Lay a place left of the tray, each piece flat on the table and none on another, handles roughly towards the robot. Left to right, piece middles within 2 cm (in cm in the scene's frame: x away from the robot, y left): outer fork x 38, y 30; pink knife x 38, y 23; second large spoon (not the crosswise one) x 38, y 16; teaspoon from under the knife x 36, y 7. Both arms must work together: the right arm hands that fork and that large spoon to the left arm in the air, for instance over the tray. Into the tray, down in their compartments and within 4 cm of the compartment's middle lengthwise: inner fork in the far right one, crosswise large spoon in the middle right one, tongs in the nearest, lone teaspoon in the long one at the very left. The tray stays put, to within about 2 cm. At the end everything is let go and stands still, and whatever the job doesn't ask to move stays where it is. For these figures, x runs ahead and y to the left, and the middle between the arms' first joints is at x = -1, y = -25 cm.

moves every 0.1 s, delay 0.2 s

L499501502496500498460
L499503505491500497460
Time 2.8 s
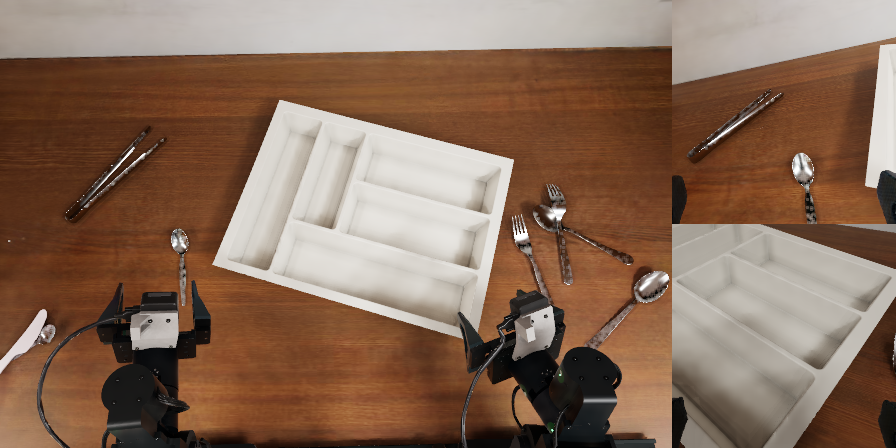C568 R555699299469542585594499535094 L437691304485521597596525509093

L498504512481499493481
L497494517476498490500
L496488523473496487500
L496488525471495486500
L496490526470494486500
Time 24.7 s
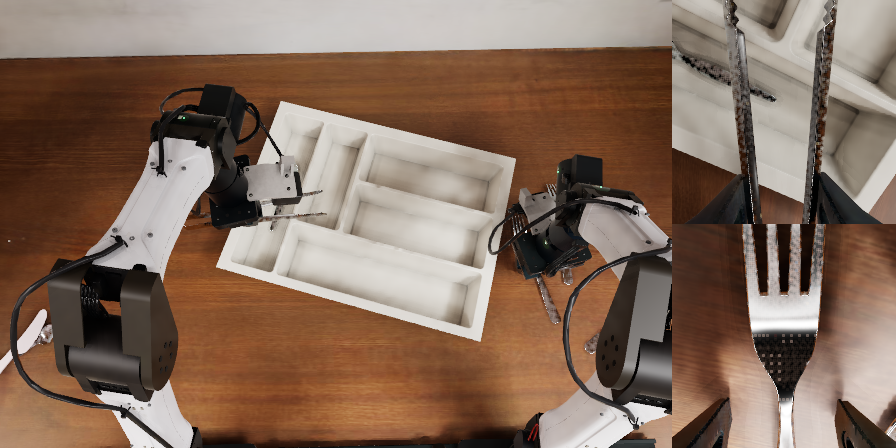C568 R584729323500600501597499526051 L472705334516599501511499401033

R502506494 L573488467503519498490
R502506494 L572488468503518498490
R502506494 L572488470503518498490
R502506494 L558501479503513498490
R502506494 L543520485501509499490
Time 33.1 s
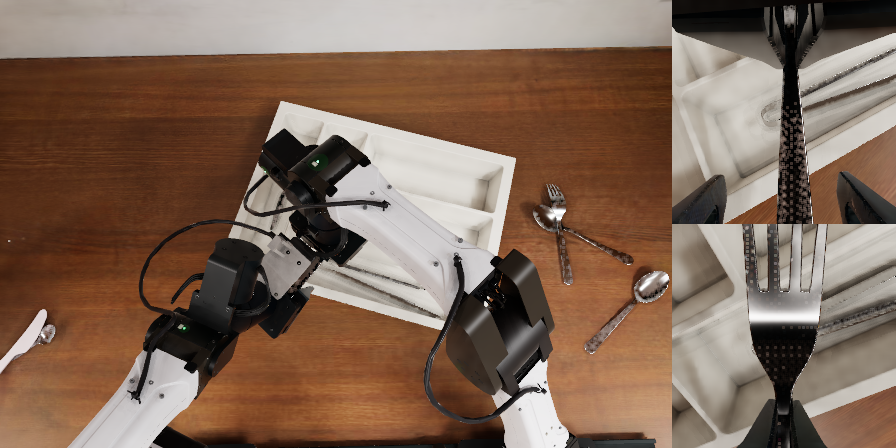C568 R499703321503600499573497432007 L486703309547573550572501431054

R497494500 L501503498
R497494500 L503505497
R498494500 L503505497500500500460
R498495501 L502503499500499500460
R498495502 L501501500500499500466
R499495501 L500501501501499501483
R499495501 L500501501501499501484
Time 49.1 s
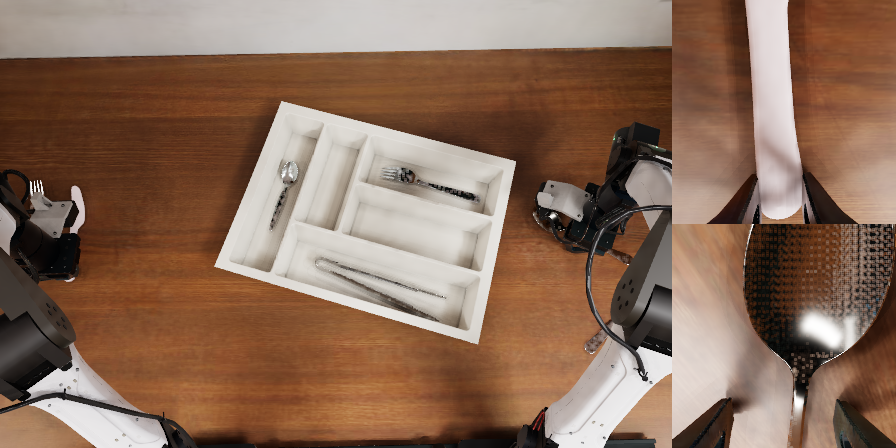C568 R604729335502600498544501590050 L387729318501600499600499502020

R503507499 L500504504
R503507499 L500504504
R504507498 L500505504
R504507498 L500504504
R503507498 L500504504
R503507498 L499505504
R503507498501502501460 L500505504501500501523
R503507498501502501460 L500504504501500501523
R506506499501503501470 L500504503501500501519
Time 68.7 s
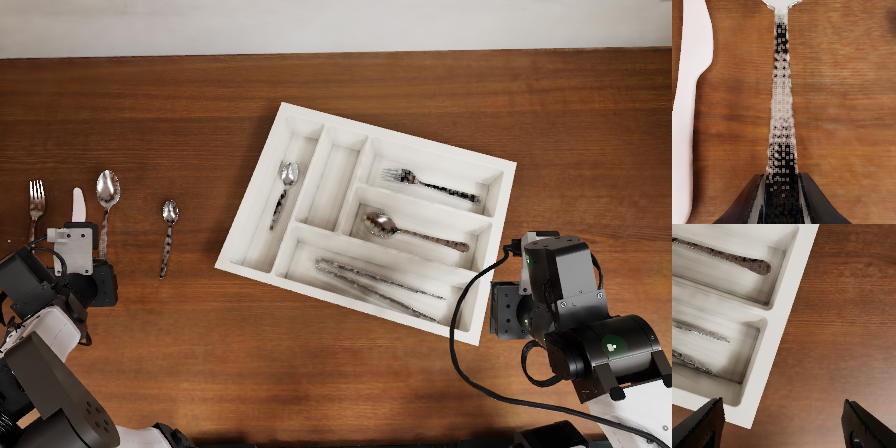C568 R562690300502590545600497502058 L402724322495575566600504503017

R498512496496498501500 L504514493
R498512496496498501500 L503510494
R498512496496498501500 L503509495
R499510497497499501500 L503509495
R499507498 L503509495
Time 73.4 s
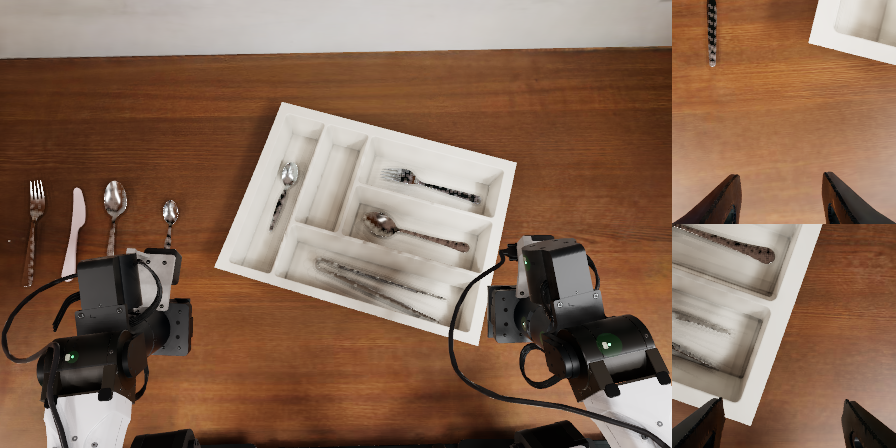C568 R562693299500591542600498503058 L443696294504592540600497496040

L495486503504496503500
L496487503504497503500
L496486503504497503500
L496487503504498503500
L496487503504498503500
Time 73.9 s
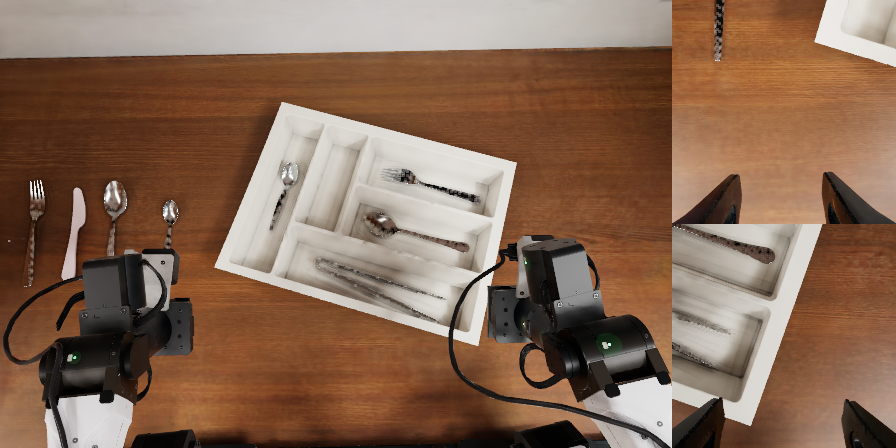C568 R562693299500591542600498503058 L443696294502592540600498500040

L496487503504498503500
L496487503504498503500
L496487503504498503500
L496487503504498503500
L496487503504498503500
L497489502503498502500
L498493501
L499497500
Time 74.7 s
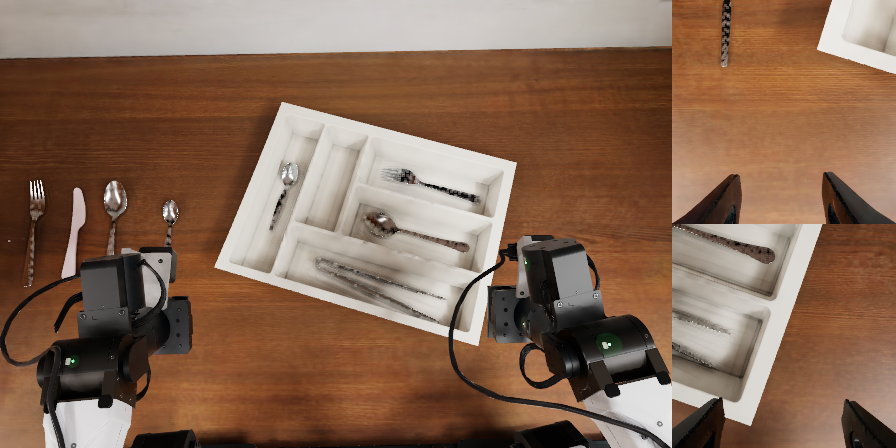C568 R562693299500591542600498503058 L442693294500590543600500501040

hold
hold
hold
hold
hold
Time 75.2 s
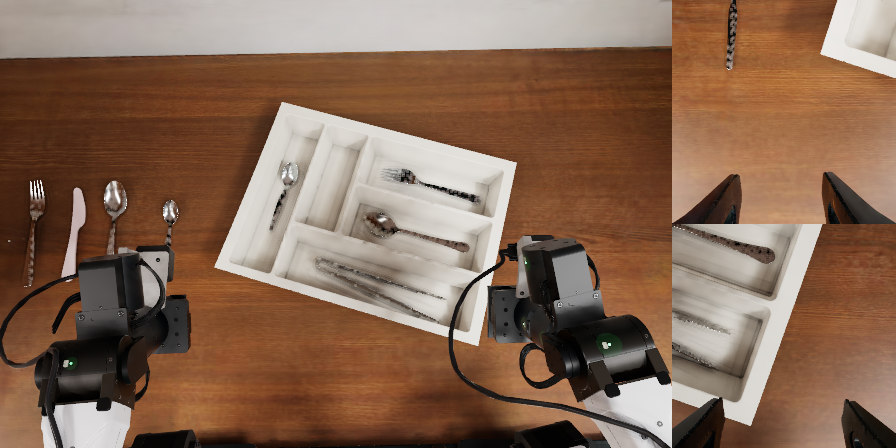C568 R562693299500591542600498503058 L442693294499590543600500502040

hold
hold
hold
hold
hold
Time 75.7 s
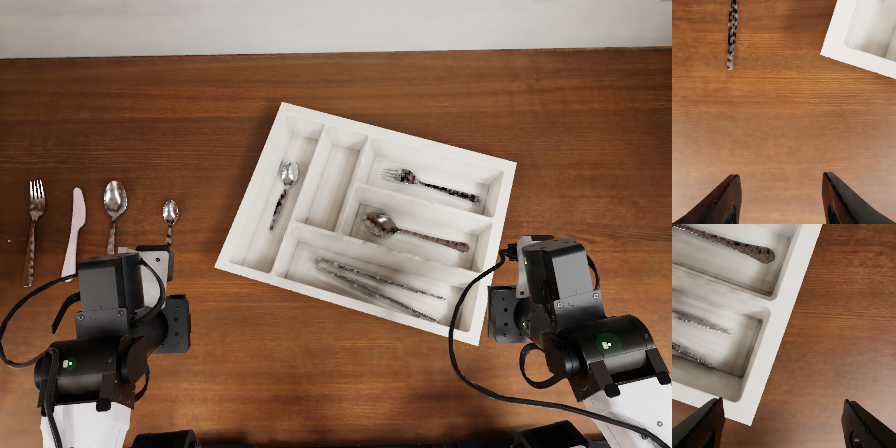C568 R562693299500591542600498503058 L442693294499590543600500502040

hold
hold
hold
hold
hold
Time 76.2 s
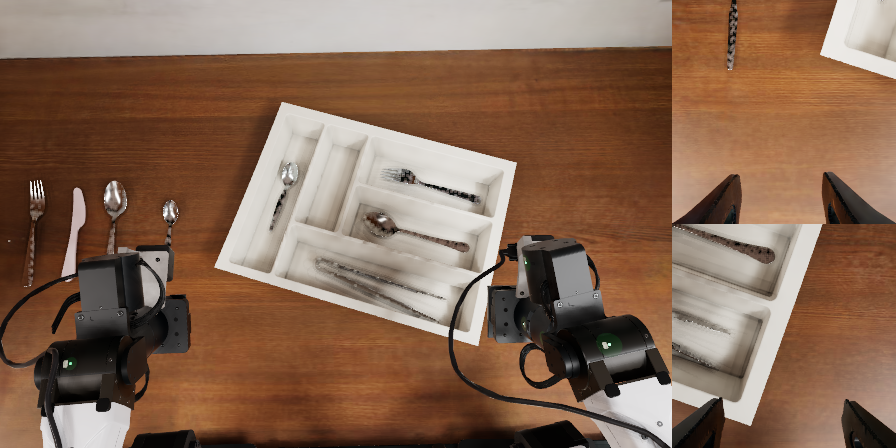C568 R562693299500591542600498503058 L442693294499590543600500502040

done
